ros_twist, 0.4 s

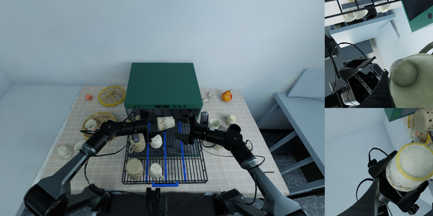R 240 -52 349, 38 90 -22, -34 -8 -94, 89. L 256 19 339, 36 -88 -32, 91 25 34, 64. Camera -97 12 897, 62 0 -78, 2 -100 2

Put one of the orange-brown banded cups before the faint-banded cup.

right_twist: {linear: {x: 0.023, y: 0.077, z: -0.022}, angular: {x: 0.00, y: 0.00, z: 0.00}}
right_gripper: {position: 0.090}
left_twist: {linear: {x: 0.000, y: 0.000, z: 0.000}, angular: {x: 0.00, y: 0.00, z: 0.00}}
left_gripper: {position: 0.053}
